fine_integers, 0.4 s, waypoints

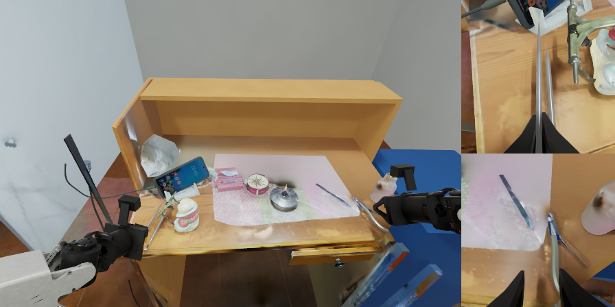R 551 -348 92, 67 11 -74, 15 -99 -1, 31. L 512 292 38, 74 -18 -65, -23 -97 0, 5. Base. Camera 155 61 577, 79 0 -61, 0 -100 0
55146,-34767,9162,-28636,-2179,-11123,3084,51196,29211,3805,27429,-3225,12736,524,0,0,0

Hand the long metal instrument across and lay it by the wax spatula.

55146,-35567,7962,-28636,-2179,-11123,3236,51396,29612,2405,27429,-3225,12736,0,-20,1,-12
